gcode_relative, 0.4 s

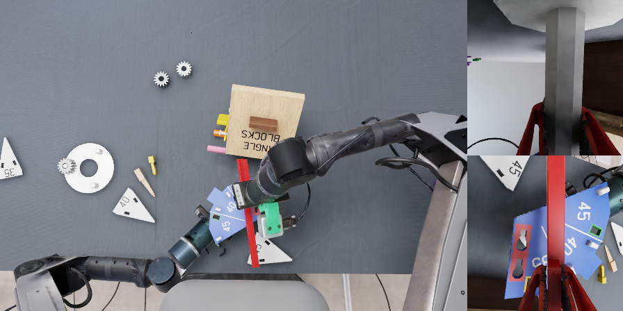R 273 -26 215, -27 27 -92, -15 94 32, 9. L 263 12 79, 65 -68 -33, 72 69 0, 24. Camera 279 0 995, 11 1 -99, -2 -100 -1

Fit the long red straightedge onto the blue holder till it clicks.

T1 G91 G1 X-8.7 Y-20.0 Z-7.7 A-17.3 B2.8 C-8.9 S0.0
T2 G91 G1 X0.0 Y0.0 Z0.0 A0.0 B0.0 C0.0 S0.0
